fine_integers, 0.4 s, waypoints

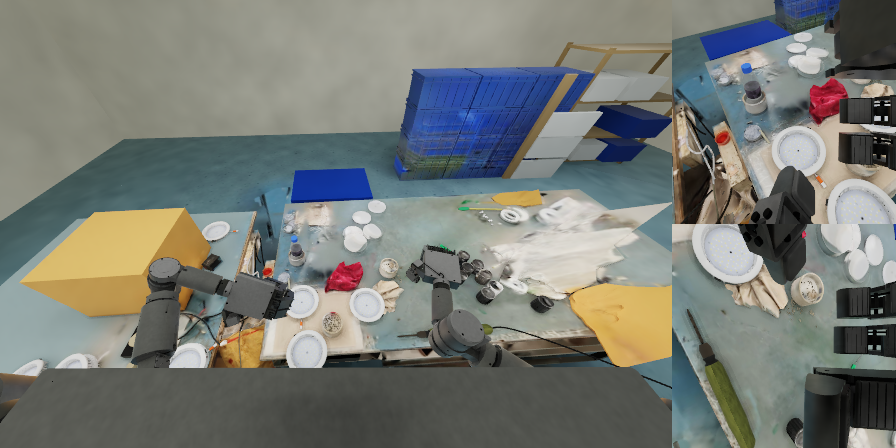R 472 -297 303, 21 13 -97, -66 75 -5, 37, tips -59 -66 136, -67 -111 133, -42 -127 131, -6 -90 64. L 376 215 304, 53 20 -83, 20 -97 -11, 36, tips -58 86 125, -61 126 121, -39 153 127, -11 105 32. Base. Camera 57 1 952, 71 0 -71, 0 -100 0
47168,-29739,30321,-10244,27093,634,3741,-5934,-6642,13640,-6695,-11075,13289,-4246,-12714,13104,-561,-8991,6383,37583,21484,30385,-28492,-2363,-8445,3572,-5759,8629,12520,-6095,12649,12051,-3886,15344,12715,-1110,10489,3236,0,0,0

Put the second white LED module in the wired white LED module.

50363,-20729,32240,-15674,27766,40,3873,-5943,-6692,13606,-6672,-11028,13254,-4223,-12663,13070,-561,-8994,6392,33220,11988,32351,-29917,-1487,-4284,3807,-5753,8645,12503,-6085,12625,12038,-3873,15315,12707,-1112,10488,3228,-4,5,1
